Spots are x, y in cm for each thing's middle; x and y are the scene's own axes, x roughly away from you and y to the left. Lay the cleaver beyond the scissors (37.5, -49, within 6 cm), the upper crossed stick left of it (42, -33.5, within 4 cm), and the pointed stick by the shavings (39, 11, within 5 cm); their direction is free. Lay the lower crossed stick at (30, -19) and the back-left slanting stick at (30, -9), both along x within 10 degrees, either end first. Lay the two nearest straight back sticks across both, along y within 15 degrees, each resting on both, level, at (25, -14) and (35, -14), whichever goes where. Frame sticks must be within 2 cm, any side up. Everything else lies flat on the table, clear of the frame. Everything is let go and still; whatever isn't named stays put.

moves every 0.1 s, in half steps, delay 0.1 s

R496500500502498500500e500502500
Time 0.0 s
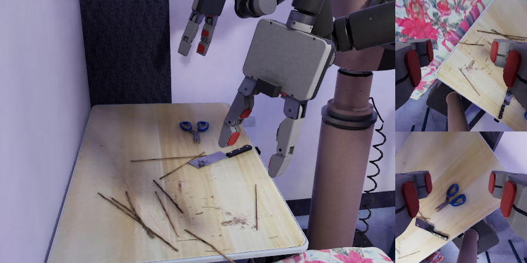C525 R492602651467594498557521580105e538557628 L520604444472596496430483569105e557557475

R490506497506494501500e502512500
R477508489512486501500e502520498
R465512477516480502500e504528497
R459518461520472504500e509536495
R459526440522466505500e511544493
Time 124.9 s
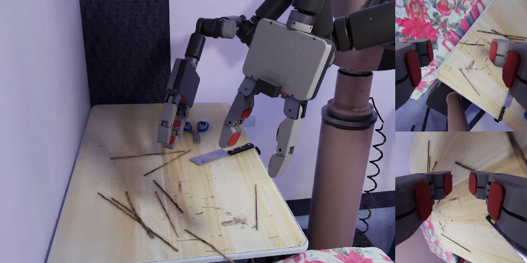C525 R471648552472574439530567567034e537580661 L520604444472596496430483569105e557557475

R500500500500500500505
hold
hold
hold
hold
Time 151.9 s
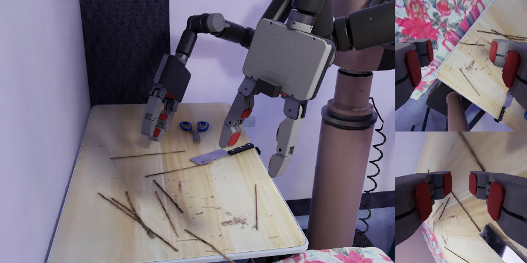C525 R458648566466574442538567563037e545589651 L520604444472596496430483569105e557557475

hold
hold
hold
hold
hold
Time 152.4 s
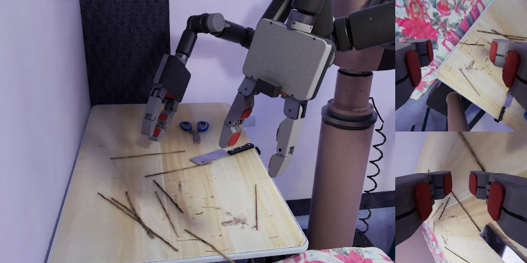C525 R458648566466574442538567563035e545589651 L520604444472596496430483569105e557557475

hold
hold
hold
hold
hold
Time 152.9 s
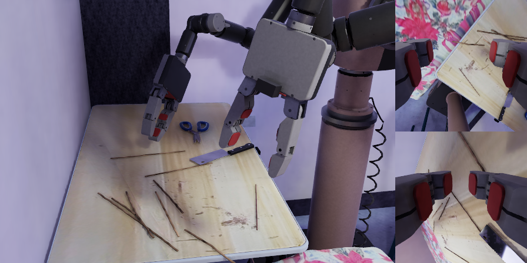C525 R458648566466574442538567563036e545589651 L520604444472596496430483569105e557557475

hold
hold
hold
hold
hold
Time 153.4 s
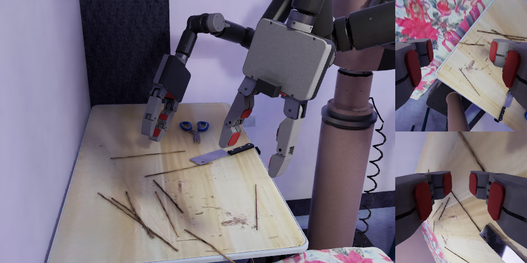C525 R458648566466574442538567563035e545589651 L520604444472596496430483569105e557557475

hold
hold
hold
hold
hold
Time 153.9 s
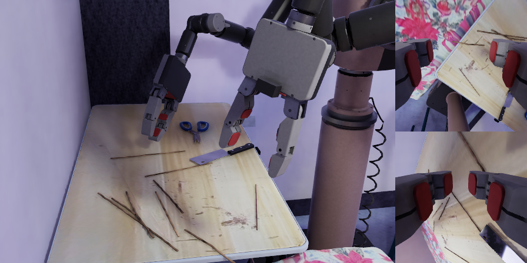C525 R458648566466574442538567563035e545589651 L520604444472596496430483569105e557557475

hold
hold
hold
hold
hold
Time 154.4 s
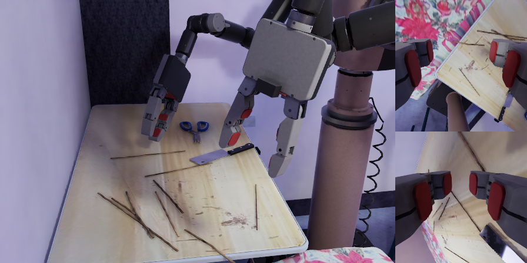C525 R458648566466574442538567563036e545589651 L520604444472596496430483569105e557557475

hold
hold
hold
hold
hold
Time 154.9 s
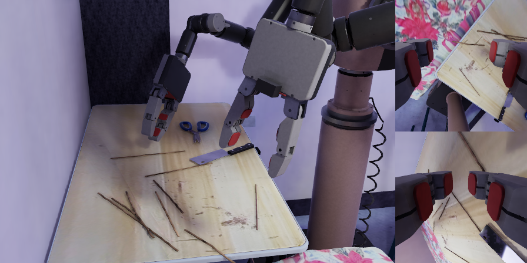C525 R458648566466574442538567563035e545589651 L520604444472596496430483569105e557557475

hold
hold
hold
hold
hold
